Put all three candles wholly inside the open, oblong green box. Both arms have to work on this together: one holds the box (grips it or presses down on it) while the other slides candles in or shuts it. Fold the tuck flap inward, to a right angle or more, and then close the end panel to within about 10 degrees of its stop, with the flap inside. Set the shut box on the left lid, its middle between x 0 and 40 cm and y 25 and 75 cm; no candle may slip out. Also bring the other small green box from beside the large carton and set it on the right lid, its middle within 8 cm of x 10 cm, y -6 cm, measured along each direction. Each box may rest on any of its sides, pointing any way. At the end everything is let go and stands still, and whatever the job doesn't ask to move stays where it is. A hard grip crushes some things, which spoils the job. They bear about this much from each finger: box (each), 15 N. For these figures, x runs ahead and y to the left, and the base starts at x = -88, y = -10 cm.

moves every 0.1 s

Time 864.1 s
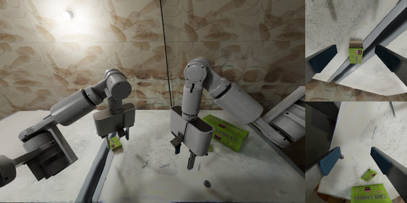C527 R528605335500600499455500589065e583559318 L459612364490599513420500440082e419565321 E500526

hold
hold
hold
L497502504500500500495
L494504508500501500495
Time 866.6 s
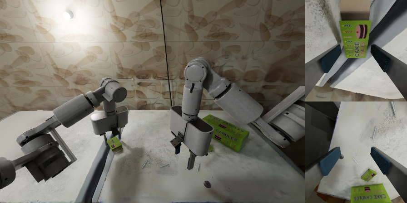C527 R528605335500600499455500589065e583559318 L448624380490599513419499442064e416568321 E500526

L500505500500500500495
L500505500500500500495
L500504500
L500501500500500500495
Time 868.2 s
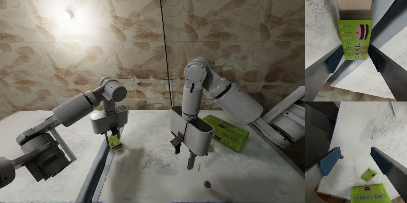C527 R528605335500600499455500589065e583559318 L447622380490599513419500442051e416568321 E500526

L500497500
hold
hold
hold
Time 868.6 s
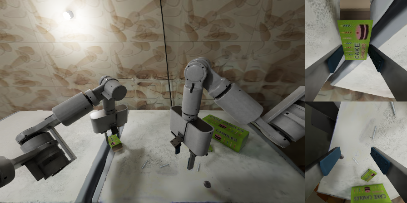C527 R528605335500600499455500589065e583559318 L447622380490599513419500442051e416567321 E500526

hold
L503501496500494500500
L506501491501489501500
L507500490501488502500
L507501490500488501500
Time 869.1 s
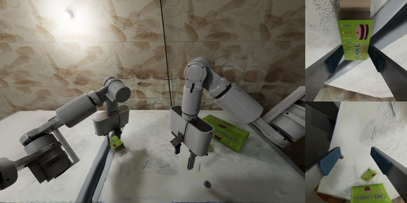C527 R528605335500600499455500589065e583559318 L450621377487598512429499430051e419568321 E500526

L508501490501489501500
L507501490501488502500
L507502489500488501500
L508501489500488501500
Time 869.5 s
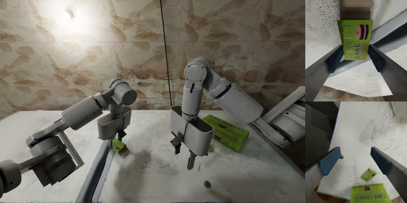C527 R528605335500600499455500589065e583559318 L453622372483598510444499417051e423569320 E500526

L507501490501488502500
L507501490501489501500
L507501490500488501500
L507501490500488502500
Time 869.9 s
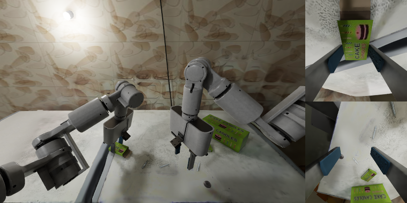C527 R528605335500600499455500589065e583559318 L456623367479598507460498408051e428569318 E500526

L508501490501488501500
L508501490501488501500
L507501489501488502500e507494498
L507501489501488501500e504490499
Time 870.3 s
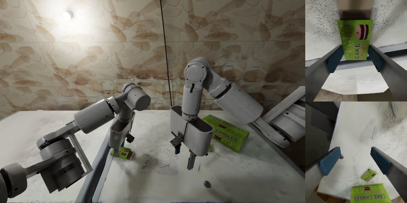C527 R528605335500600499455500589065e583559318 L459624362476597504479498402051e432568317 E500526

L504502495500494500500
L501503499
L500504500
L500504500
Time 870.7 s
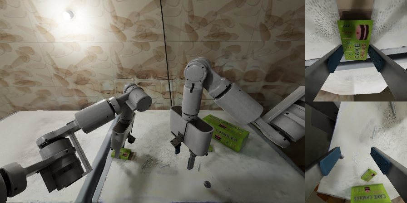C527 R528605335500600499455500589065e583559318 L460625362475597503482498402051e432567317 E500526

L500502500500500500515
L500501500500500500515
L500500500500500500507
hold
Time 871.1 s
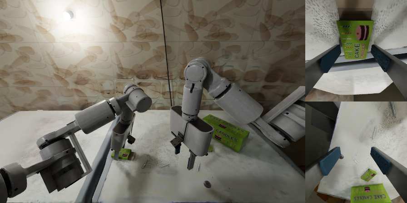C527 R528605335500600499455500589065e583559318 L460625362475597503482498402065e431568317 E500526

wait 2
L500500500499500493500
L500500500498499486500
L499500500497499484500
L499500500497500483500
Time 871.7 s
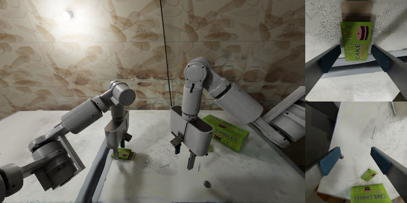C527 R528605335500600499455500589065e583559318 L460625362496600500483499402065e421574319 E500526

L499501500497499483500
L500501500497499483500
L500500500497499483500
L499500500497499484500
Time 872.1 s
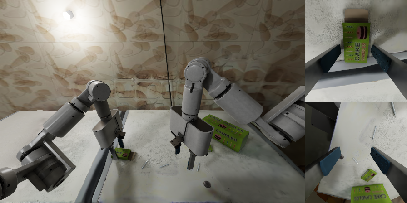C527 R528605335500600499455500589065e583559318 L460625362521598495484499401065e410582320 E500526

L499501500498499484500e472517497
L500501500498499483500e473518496
L499501500497500483500
L500501499497500483500
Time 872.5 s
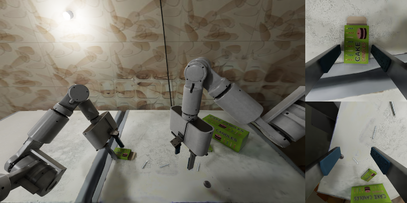C527 R528605335500600499455500589065e583559318 L460625362546589492484499401065e400590318 E500526

L500500500497499484500
L500500500497499484500
L500500500497499483495
L500501500497499483495
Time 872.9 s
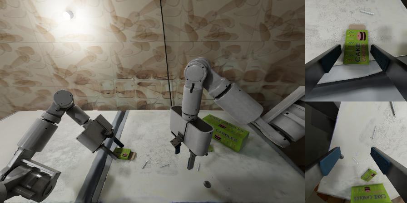C527 R528605335500600499455500589065e583559318 L460624362567574490485500401063e394598314 E500526

L500501500498499491495
L500500499499500498495
L500500500500500500495
L500500500500500500495
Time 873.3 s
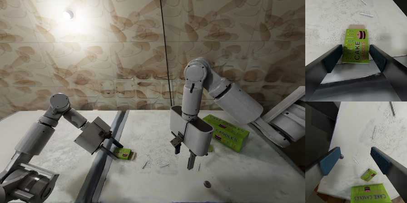C527 R528605335500600499455500589065e583559318 L460625362570570489485499401057e392600313 E500526

L500500500500500500495
L500500500500500500495
L500500500500500500495
L500500500500500500495
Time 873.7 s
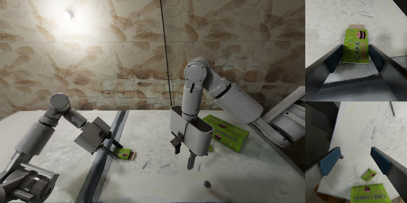C527 R528605335500600499455500589065e583559318 L460625362570570489485499401052e392600313 E500526

L500500500500500500495
L500499500500500500495
L500499500500500500495
L503491498500500500508
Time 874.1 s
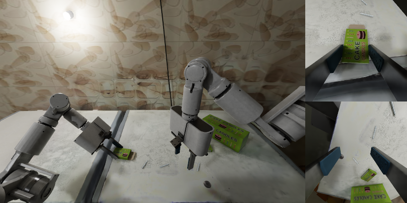C527 R528605335500600499455500589065e583559318 L460625362570570489486498401051e393600313 E500526

L506481496
L513477491
L519476486
L512486491
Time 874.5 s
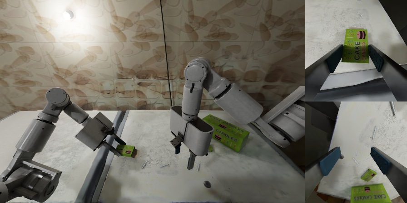C527 R528605335500600499455500589065e583559318 L466616358571570489485499401051e395598314 E500526

L503496498
hold
hold
L502499501501499500500e499500500
L509495502502497501500e498498501
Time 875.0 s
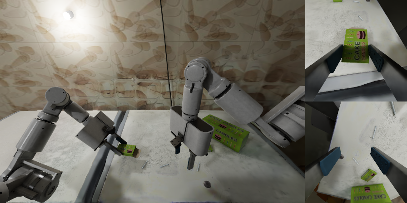C527 R528605335500600499455500589065e583559318 L467615358570570490487500401051e396598314 E500526

L519491502503495503500e497494503
L528488499504495503500e496492504
L536488492504495502500e496491504
L542489482504496501500e495491504
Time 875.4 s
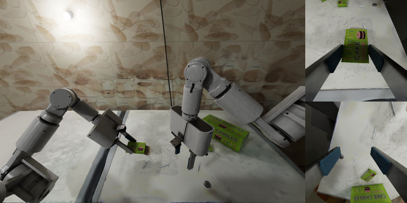C527 R528605335500600499455500589065e583559318 L481610355568573500495504400051e394595316 E500526

L545491470502498499500e495491504
L543495461499499498500e495492503
L538500455498501498500e497493503
L530503455497502498500e497494502
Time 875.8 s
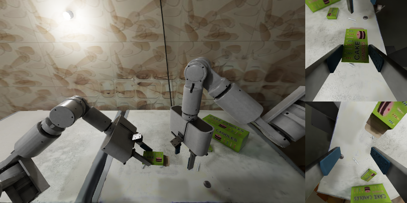C527 R528605335500600499455500589065e583559318 L499609338570571499496502400051e393591317 E500526

L521504462496502499500e498495502
L511503476e499497501
L503501492e499499500
hold
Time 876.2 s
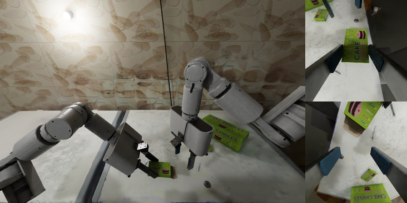C527 R528605335500600499455500589065e583559318 L503610329570571496495499400051e392590318 E500526

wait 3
B500504500
B500509500
B500514500
B500517500
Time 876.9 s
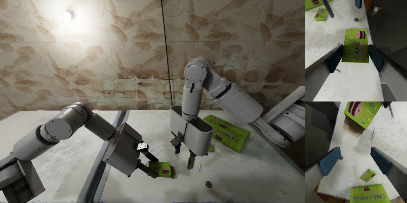C526 R526605334500600499455500589065e581558317 L501609328570571495494499400051e391589317 E500526

B500518500
B500518500
B500518500
B500518500
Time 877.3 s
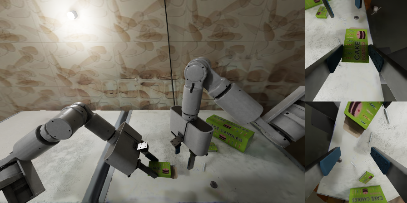C526 R527602331500600499456500590065e582555313 L502606325570571495494499400051e392586315 E500526

B499518500
B499518500
B499518500
B499518500
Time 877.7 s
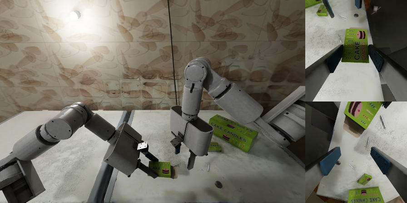C526 R530606334500600499455500589065e585559317 L505610329570571495494499400051e395590318 E500526

B499518500
B499518500
B500518500
B500518500
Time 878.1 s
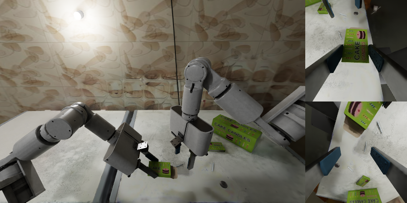C527 R527603335500600499456500590065e582556318 L502607330570571495494499400051e391588320 E500526

B500518500
B499518500
B499518500
B499518500
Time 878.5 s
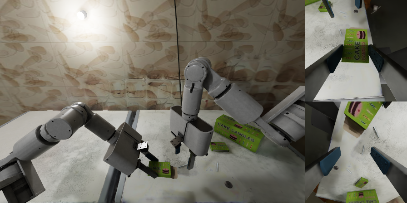C526 R527603333500600499455500589065e582556316 L502607328570571495494499400051e391588317 E500526

B499518500
B499513500
B499508500
hold
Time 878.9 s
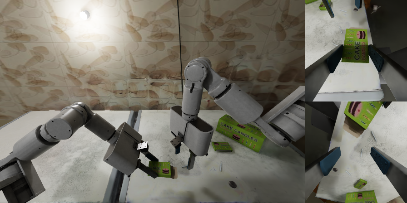C526 R530603331500600499454500589065e586556315 L505607326570571496495499400051e395588314 E500526

hold
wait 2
R503501502500498501500e505501501
R511503507500495501500e512503502
R522507513501492500500e521504503
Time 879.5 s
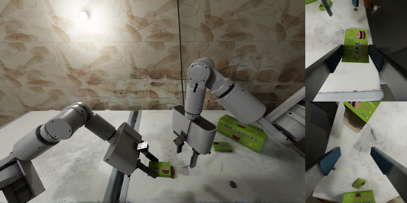C526 R534604334499600500450500586065e590557316 L505607326570571496495499400051e395588314 E500526

R531511517501489500500e530505503
R539513520500486500500e537506502
R545515520500484500500e542507500
R548516517500484500500e545507498
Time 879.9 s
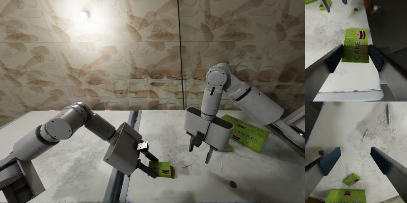C526 R551610342499600500431499572065e606560316 L505607326570571496495499400051e395588314 E500526

R550517514500483500500e546507495
R549517511500484500500e544507493
R546516507500486499500e539506491
R539513503499488499500e532505491
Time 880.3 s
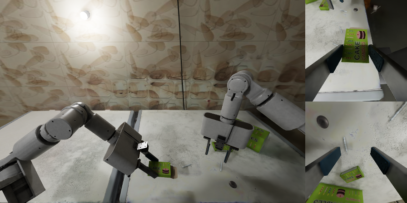C526 R571617346500600500415500553065e623562313 L505607326570571496495499400051e395588314 E500526

R529509502499491500500e524503493
R517505501500495500500e514502495
R506502500e505501498
hold
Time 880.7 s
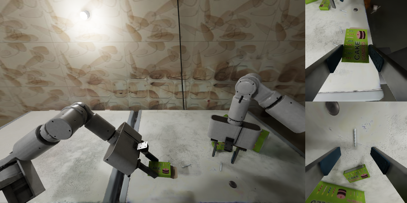C526 R577619347500600500412500547065e629563312 L505607326570571496495499400051e395588314 E500526

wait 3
R500501500500500500495
R500502500500500500495
R500503499500500500491
R501503500500500500491
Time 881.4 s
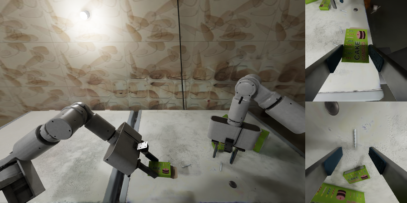C526 R577620346500600500412500547056e629564312 L505607326570571496495499400051e395588314 E500526

R501502500500500500491
R500502500500500500491
R500503500500499500491
R500503500500499500491
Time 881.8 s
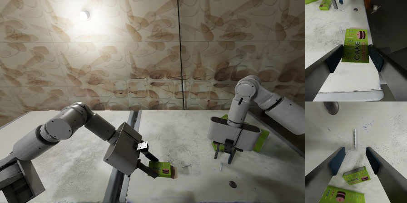C526 R577621346499600499411500546043e629564311 L505607326570571496495499400051e395588314 E500526

R500502500500500500491
R500502500500500500491
R501503500500500500491
R501503500500500500491
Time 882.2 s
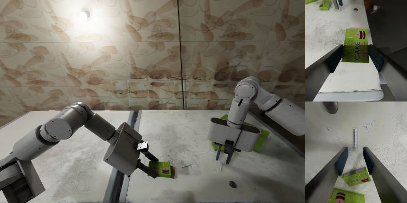C526 R577622346499600499411500546030e630565311 L505607326570571496495499400051e395588314 E500526

R500502500500500500491
R500502500500500500491
R500503500500500500491
R500503499500500500492
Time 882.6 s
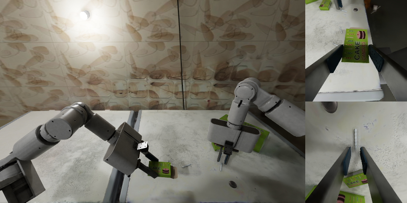C526 R577623346499600499411500546018e630566311 L505607326570571496495499400051e395588314 E500526

R500502499500500500495
R500502500
hold
R500502500
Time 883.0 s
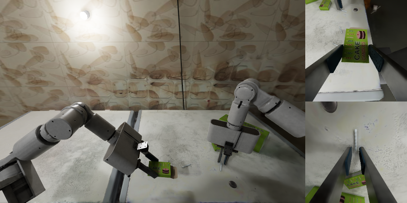C526 R577624346499600499411500546015e630566311 L505607326570571496495499400051e395588314 E500526

R500503500
R500502500
R500502500
R500503500
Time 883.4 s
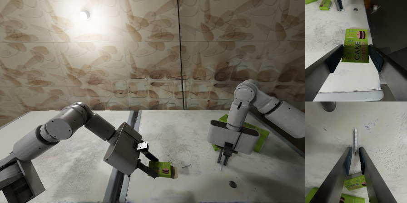C526 R577625346499600499411500546015e630567311 L505607326570571496495499400051e395588314 E500526

hold
R501501500
R501502500
R500502500
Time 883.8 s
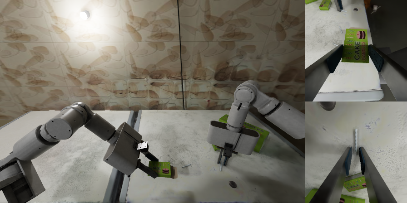C526 R578625346499600499411500546015e630567311 L505607326570571496495499400051e395588314 E500526

R500502500
R500502501
R500502501
R500500500
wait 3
R500501500500500500495
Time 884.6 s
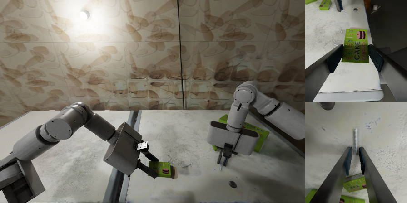C526 R578626346500600499411500546014e630567311 L505607326570571496495499400051e395588314 E500526

R500501500500500500495
R500500500500500500494
R500500500500500500495
R499501501500500500495
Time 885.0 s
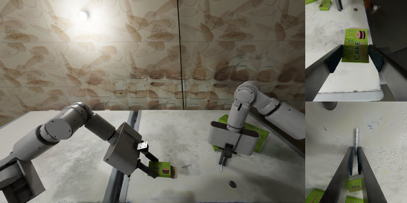C526 R578626346500600499411500546005e631567311 L505607326570571496495499400051e395588314 E500526

R499501501500500500495
R499500500
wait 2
R495489498500500500506
R490478495
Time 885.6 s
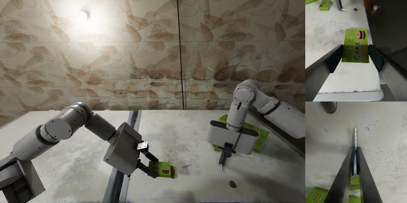C526 R577623345500600499411500546003e629566311 L505607326570571496495499400051e395588314 E500526

R481474490
R473474485
R484485491500519500500
R496496498500538500500
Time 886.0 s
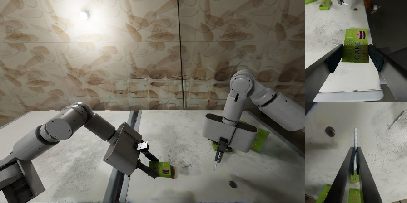C526 R569615341500600500423500564003e623562313 L505607326570571496495499400051e395588314 E500526

R500500500500542500500
R500500500501542500500
R500500500500542500500
R500500500500542500500
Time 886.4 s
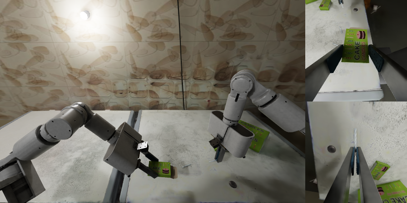C526 R569615341499600500481500598003e623564314 L505607326570571496495499400051e395588314 E500526

R500501500500523500500e503496499
R500501500500503500500e504494499
hold
hold
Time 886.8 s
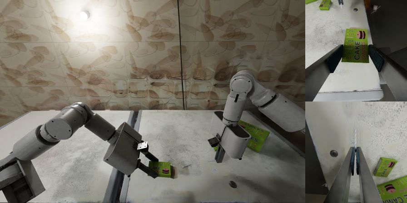C526 R569615341500600500492500600003e623563314 L505607326570571496495499400051e395588314 E500526

hold
R494497499500501501500e498499501
R478492496501503504500e491497503
R460486490502504506500e482496505
R448480484502505508500e474494506
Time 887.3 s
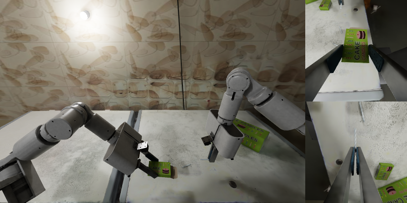C526 R557611338493600501499499600003e618561315 L505607326570571496495499400051e395588314 E500526

R442477479501505509500e471492505
R443476474500505509500e470492504
R450478473499504508500e472493503
R461483477499503506500e478494501
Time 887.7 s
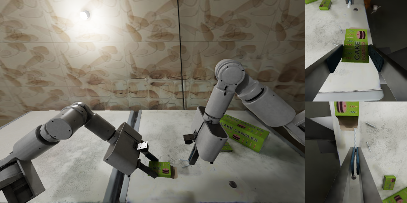C526 R535601327481598502507500600003e606558316 L505607326570571496495499400051e395588314 E500526

R477489485499502504500e487496501
R492495494e496499500
R498499498
R500500500
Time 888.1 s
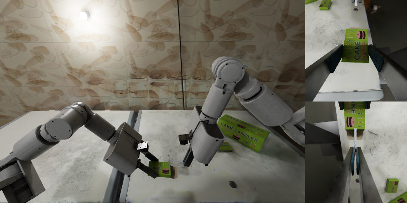C526 R531599325478598501509500600003e603558316 L505607326570571496495499400051e395588314 E500526

hold
hold
R500506499500500497500
R501512499500500493500
R501513500499499492500
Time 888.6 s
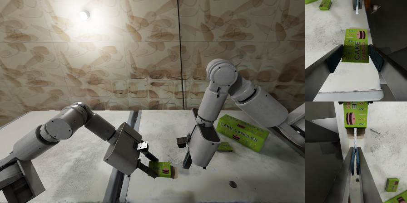C526 R531602324484599501508500600003e600557316 L505607326570571496495499400051e395588314 E500526

R501512500499499492500
R501512499500500492500
R500512499500500492500
R497510500499500494500
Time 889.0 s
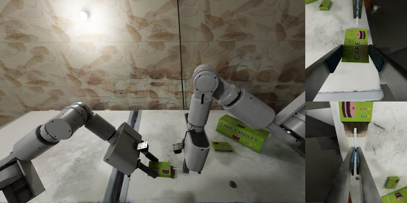C526 R531608324496600500508500600003e593557316 L505607326570571496495499400051e395588314 E500526

R493507500499500496500
R490503501
R488500501
R487499501
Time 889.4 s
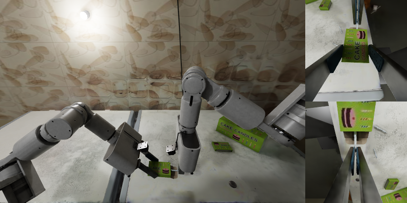C526 R527609324499600499508501600003e588556315 L505607326570571496495499400051e395588314 E500526

R487499501
R487500501e490492497
R487500501e490492497
R491499501
